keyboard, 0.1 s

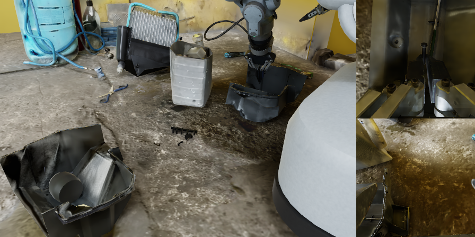R 449 241 1178, -69 61 40, 51 2 86, 101. L 275 402 995, 20 91 37, 89 0 -46, 5. Camera 527, 0 48 87, 100 0 0

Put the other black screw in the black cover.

L> d4 f12 w5 x5
